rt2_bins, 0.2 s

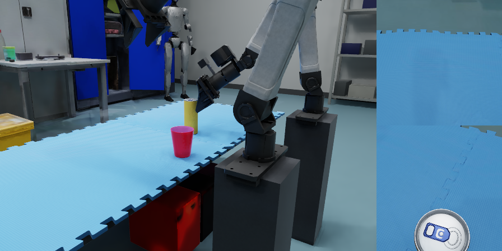R 375 -107 104, 73 34 -59, 42 -91 0, 74. L 340 249 345, 78 -1 -63, 1 -100 3, 74. Camera -213 830 357, 54 -79 -28, -82 -57 0

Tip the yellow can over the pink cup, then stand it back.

0 116 122 149 129 127 128 0 128 128 128 128 128 128 1
